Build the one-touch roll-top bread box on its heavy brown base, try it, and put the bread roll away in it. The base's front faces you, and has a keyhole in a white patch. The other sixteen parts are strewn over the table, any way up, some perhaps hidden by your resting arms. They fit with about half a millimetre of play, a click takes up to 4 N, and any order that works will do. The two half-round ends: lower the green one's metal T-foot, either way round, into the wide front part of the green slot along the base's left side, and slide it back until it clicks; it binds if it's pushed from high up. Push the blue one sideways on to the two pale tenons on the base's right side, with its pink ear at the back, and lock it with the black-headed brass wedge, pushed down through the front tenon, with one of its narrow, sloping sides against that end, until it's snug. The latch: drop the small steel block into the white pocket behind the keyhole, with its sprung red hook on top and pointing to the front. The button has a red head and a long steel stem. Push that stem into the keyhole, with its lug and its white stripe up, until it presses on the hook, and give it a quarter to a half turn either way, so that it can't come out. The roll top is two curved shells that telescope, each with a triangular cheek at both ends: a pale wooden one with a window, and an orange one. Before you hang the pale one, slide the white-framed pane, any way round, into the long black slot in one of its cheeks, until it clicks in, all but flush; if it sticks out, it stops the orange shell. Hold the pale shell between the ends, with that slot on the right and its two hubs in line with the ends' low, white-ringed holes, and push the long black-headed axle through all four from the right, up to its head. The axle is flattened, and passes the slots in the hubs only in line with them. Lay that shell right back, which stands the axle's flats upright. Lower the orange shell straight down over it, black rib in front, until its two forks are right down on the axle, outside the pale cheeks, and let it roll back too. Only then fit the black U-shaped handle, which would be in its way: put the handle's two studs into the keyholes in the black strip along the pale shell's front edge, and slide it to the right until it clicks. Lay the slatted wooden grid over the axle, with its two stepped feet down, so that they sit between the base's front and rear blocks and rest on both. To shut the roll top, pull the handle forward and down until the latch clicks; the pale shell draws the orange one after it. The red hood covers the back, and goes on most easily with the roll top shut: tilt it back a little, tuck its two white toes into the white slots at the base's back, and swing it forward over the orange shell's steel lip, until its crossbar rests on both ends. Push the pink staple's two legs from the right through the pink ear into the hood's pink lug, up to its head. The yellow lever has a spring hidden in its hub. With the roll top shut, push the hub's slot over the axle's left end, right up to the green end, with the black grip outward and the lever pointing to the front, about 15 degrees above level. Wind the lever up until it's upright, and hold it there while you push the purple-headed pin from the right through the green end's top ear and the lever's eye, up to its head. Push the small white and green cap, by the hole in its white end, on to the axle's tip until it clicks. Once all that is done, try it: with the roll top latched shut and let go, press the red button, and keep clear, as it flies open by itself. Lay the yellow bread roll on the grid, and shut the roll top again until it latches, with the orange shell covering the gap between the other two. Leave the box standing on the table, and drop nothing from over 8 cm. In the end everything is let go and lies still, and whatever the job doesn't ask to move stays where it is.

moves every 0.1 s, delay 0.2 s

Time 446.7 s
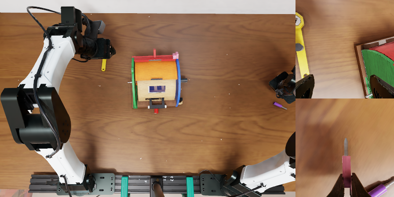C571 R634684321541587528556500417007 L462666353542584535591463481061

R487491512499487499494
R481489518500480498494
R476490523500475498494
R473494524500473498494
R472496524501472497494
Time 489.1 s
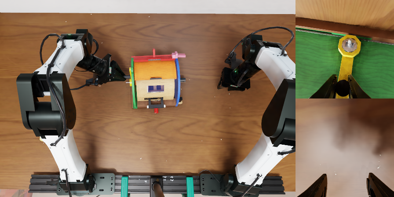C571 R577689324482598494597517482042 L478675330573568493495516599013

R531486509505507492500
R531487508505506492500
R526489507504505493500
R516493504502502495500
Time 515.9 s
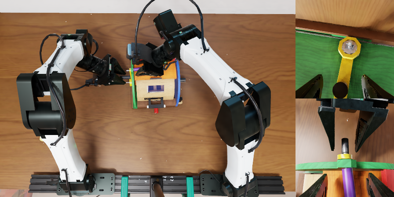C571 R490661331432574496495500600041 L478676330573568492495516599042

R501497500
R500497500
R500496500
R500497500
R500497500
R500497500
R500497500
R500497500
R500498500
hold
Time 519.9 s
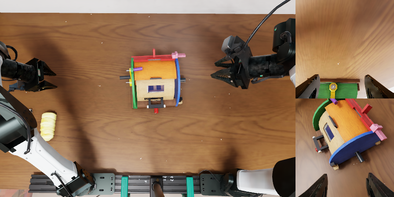C571 R550636318428565525541511591041 L412672326547587514479496598049

R516498484500508507500 L467518479495500506500
R516502481500509508500 L466519477494500506500
R520502477500512509500 L460521473494499507500
R514500484501508507500 L468520477494499506500
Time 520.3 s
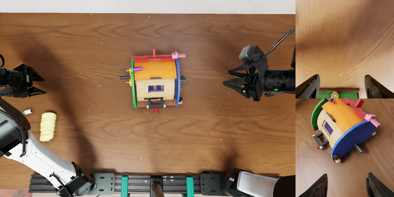C571 R559635310429562535553514584041 L400674321540590515476494597049

R511505485501508507500 L470521475493500506500
R511511483500509508500 L470523472492500505500
R513514480500511509500 L466524468492499505500
R509509487502508507500 L472524471492499504500
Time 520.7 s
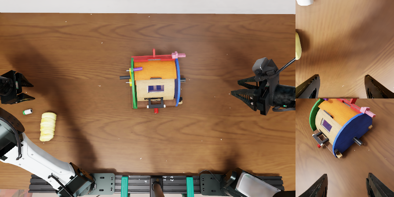C571 R564636304431559542561516578041 L391675316534593515475493597049

R504504496502504505500 L478525473492500502500
R501501501502501504500 L484527476492501501500
R501500503501500504500 L485528475492500501500
R502501503501500503500 L487528475491500500500
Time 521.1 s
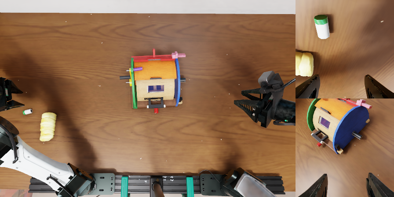C571 R567639297433556549568519571041 L381676309527595515473492596049

R502501503501500503500 L492528476491500498500
R501501503501500503500 L496527480491500497500
R501501503 L500529484492500497500
R501502502 L502531486492500497500
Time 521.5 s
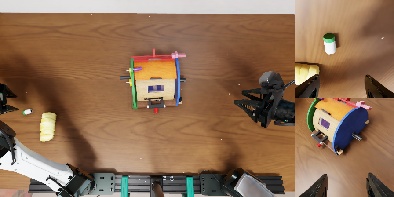C571 R567639297433555550568519571041 L376677306523596514473492596049

R501502502 L504532485492500496500
L504532485492500496500
L504532485492500496500
L505530485492500495500
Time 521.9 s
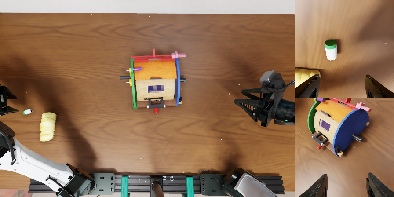C571 R567639298432553550568520571041 L375679305522597514473492596049

L505528485492500495500
L504526486493499495500
L504525486493499496500
L504524486493499496500
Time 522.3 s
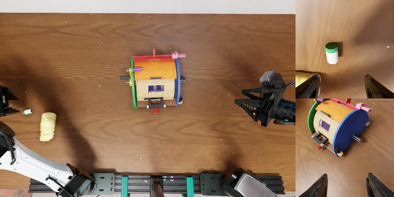C571 R568639298431553550568520571041 L375681305522597513473493596049

L505524486493499495500
L503519489494500496500
L502511493496500498500
L501503497
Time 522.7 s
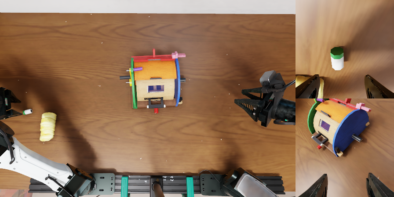C571 R568639298432553550568520571041 L376684303524597511473496596049

hold
hold
hold
hold
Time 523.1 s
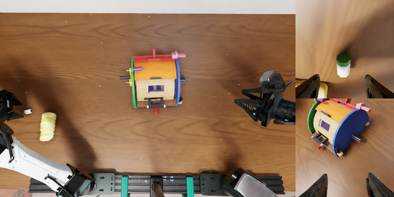C571 R568639298432553550568520571041 L376687301525596507472500596049

L502503502501501500500
L503506503501502500500
L504508504
L504509504
L505510504
L505510503
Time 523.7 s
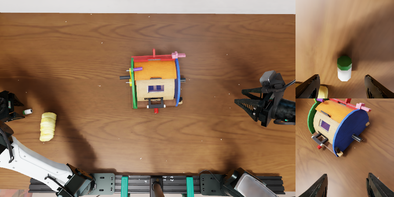C571 R568639298432553550568520571041 L376689301525597508473499596049

L505508503
L505508504
L506510504
L505509505
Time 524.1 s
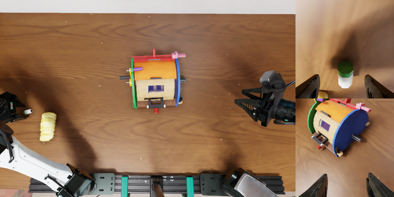C571 R568639298432553550568520571041 L377691301525597508473499596049

L506506504
L505504505
L505503505
L504502505
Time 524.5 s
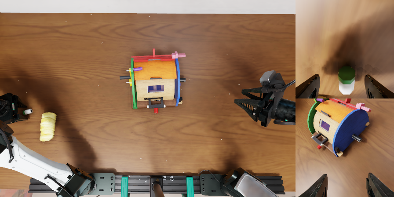C571 R568639298432553550568520571041 L377693300525597508473499596049

L505502505
L504502505
L502501503
hold
hold
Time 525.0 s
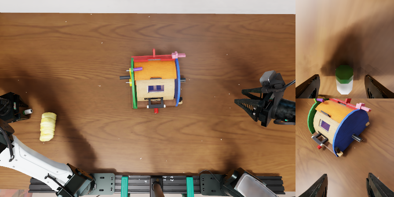C571 R568639298432553550568520571041 L378694301525597507474499597049

L499499501500500500460
L500500501500500500460
L499499501500500500481
L499499501500500500493
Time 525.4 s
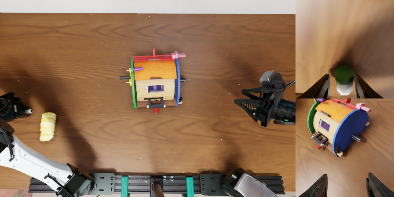C571 R568639298432553550568520571041 L378694301525596507474500597028

L499499501500500501493
L499499502500500501493
L499493501
L499488501
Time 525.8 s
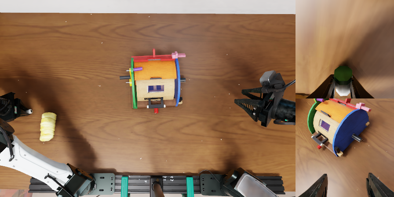C571 R568640298432553550568520571041 L378694301525596507474500597017

L498474501
L498462501
L496467503502500503490
L494475505504500504490
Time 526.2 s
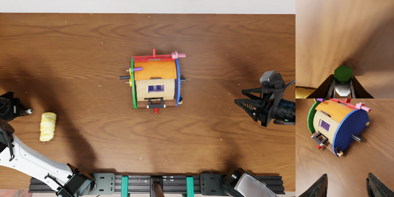C571 R568640298432553550568520571041 L379691301528596505474503597017

L495480504504500504490
L495481503503500504490
L495481503503500504490
L495481503503500504490
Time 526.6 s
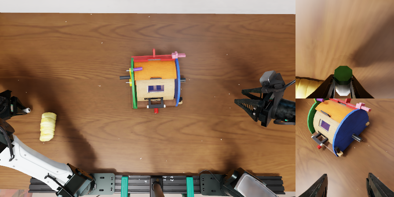C571 R568640298432553550568520571041 L379689301528596504474503597017

L496484502503500504490
L497488502502500503490
L499495500
hold
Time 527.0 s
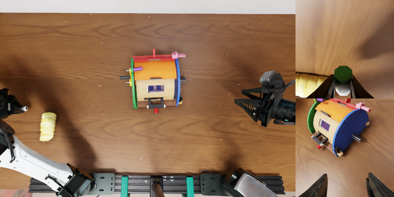C571 R568640298432553550568520571041 L378685302525596507474500597017

hold
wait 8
R504502507500495498500 L511497509500501500490
R509504514501490497500 L521493519500502500490
R511502516503489495500 L523491520
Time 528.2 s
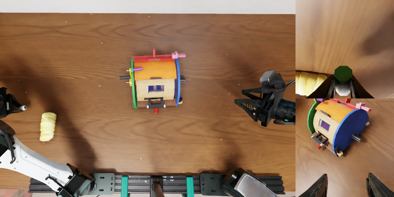C571 R568640298431553550567521571041 L378684302525597507474499597017

R507504521507486493460 L527493522500502501490
R503507524508484492460 L529495523500501501490
R501512528507483492484 L534498525500501500490
R502508520506488494500 L525500518
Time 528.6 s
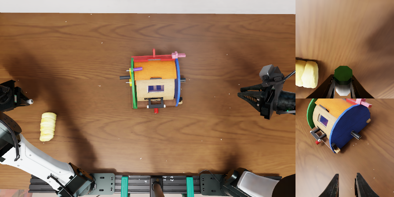C571 R570643304427555541560521577008 L385682309524597506478500598017

R499510521507488494500 L525501517500500500490
R497514525508486494500 L528501518
R495520530507484494500 L535501521501501500490
R497515521506488495500 L528500517
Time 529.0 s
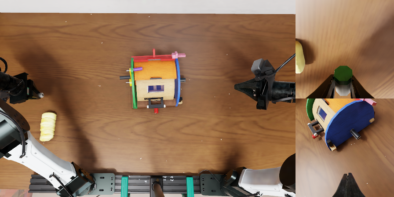C571 R570649310424557532549517585000 L395682315524597504481501598017

R495516521507488495500 L528501515
R492518524507486494500 L530502515501500500490
R489526528507484494500 L537502516
R492520520505488496500 L530501513
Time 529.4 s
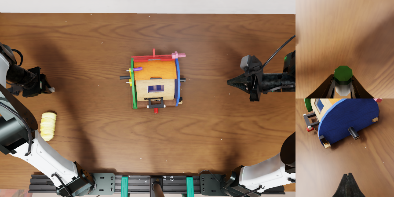C571 R568657317422559523538513592000 L404682321523597503483501599017

R491520518505489496500 L530501511501500499490
R488521520507488496500 L532502511501500499490
R484528523506486496500 L538503512501501499490
R488522517504489497500 L532502510
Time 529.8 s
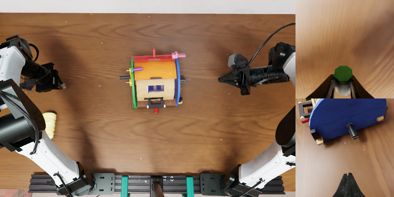C571 R564665323422561515526510596000 L415683325523597503486501599017

R487522515505489497500 L533502508500500498490
R485523517507489497500 L534502507500500499490
R480529518506487497500 L541503508501501499490
R484522512504490497500 L532502506
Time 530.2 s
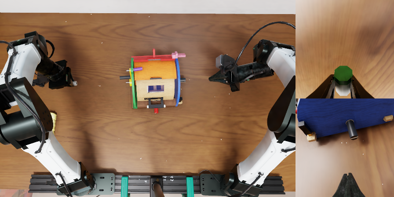C571 R558675328422562506514507599000 L426684328523597502489501599017

R485518511504491497500 L532502504
R485515512505492498500 L535502503500500498490
R483519512505492498500 L542503503
R486516508503493499500 L533502502
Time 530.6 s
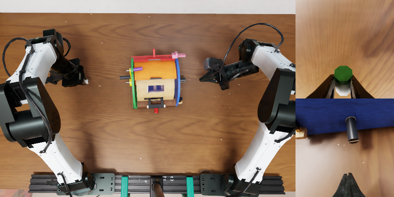C571 R552683331423564500503505600000 L437685330523597502491500600017

R488508506502496499500 L532502500500500498490
R488502507503497499500 L534503499
R487500506503498499500 L539503499501501498490
R488500504 L532503498
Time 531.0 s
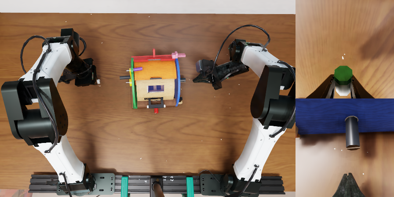C571 R547688332424564496497503600000 L448686331523597501494501600017

R494499503 L527502497
R498499502 L523501498
R500499502 L523501497500499498490
R500499502 L521501498
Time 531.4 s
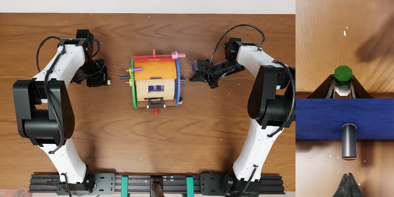C571 R544689333424565496495501600000 L458687331524597501496500600017

R500499502 L516501498
R500499502 L514501499
R500499502 L513501499
R500499502 L512501499
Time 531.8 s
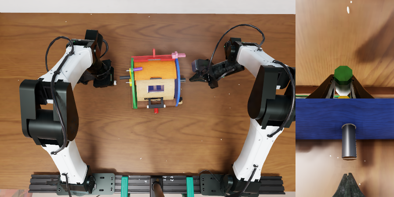C571 R544689333424565496495501600000 L464687330524597500496501600017

R500499502 L512501499
R500498502 L512501499500500499490
R500498502 L511501499
R500498502 L507501500
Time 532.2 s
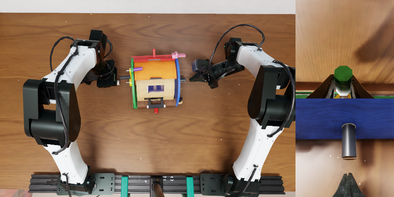C571 R544689333424565496495501600000 L467687330524597500495501600017

R500499502 L504501500
L503501501
L503501501
L503501501
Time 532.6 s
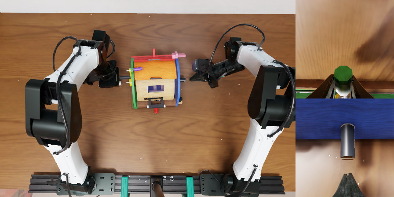C571 R544689333424565496495501600000 L469687330524597500495501600017

L502501500
L502501499
L501501499
hold
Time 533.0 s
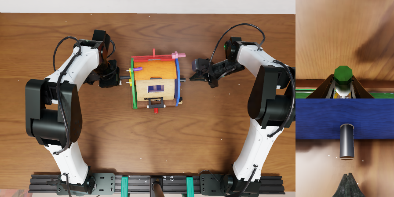C571 R544688333424565496495501600000 L469687330524597501495500600017

hold
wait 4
R496500500 L502501500500500499490
R493500500 L504501501500500498490
R493500499 L504501500
